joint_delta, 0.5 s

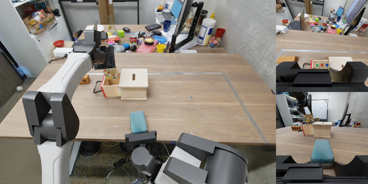R joints 58 120 34 72 49 9, 320 29 10, 98 14 -15, 15 -99 2, 70. L joints -5 131 128 -34 2 -8, 607 190 175, 80 -10 -59, -2 -99 14, 53. Camera 13 24 621, 69 2 -73, 2 -100 -1

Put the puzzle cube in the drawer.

R500500500500500500459 L496486352618476487459
